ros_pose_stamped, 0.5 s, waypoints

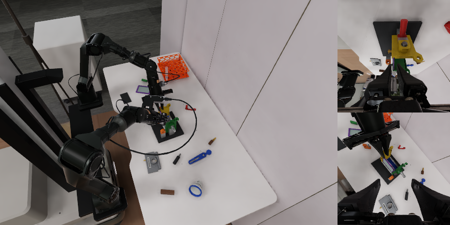R 291 -76 200, 50 33 -80, 76 -61 23, 79. L 339 33 137, 2 -52 -86, 100 3 1, 13. Camera 134 -627 959, 22 58 -78, 93 -36 0
right_pose: {position: {x: 0.2909, y: -0.0761, z: 0.1997}, orientation: {x: -0.839, y: -0.442, z: -0.318, w: 0.031}}
right_gripper: {position: 0.0786}
left_pose: {position: {x: 0.3388, y: 0.0326, z: 0.1371}, orientation: {x: 0.671, y: 0.691, z: -0.184, w: 0.194}}
left_gripper: {position: 0.0129}

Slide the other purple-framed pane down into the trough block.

right_pose: {position: {x: 0.2909, y: -0.0760, z: 0.1998}, orientation: {x: -0.838, y: -0.442, z: -0.318, w: 0.031}}
right_gripper: {position: 0.0790}
left_pose: {position: {x: 0.3392, y: 0.0335, z: 0.1440}, orientation: {x: 0.674, y: 0.689, z: -0.183, w: 0.194}}
left_gripper: {position: 0.0127}
